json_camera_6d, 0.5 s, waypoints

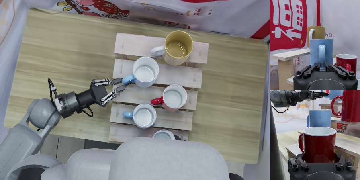R 95 182 1218, -67 -66 34, 73 -68 11, 78. L -19 -29 1071, 92 -39 6, 39 91 -15, 15. Camera 1320, 0 -16 -99
{"right": {"position": [0.095, 0.182, 1.218], "rotation": [-0.159, -0.321, -0.934, 0.730, -0.675, 0.108], "gripper": 0.078}, "left": {"position": [-0.019, -0.029, 1.071], "rotation": [-0.002, -0.161, -0.987, 0.390, 0.909, -0.148], "gripper": 0.015}}

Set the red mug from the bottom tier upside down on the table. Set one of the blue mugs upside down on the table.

{"right": {"position": [0.146, 0.190, 1.167], "rotation": [-0.486, -0.242, -0.840, 0.644, -0.749, -0.157], "gripper": 0.037}, "left": {"position": [-0.067, -0.016, 1.043], "rotation": [0.254, 0.113, -0.961, 0.506, 0.831, 0.232], "gripper": 0.000}}
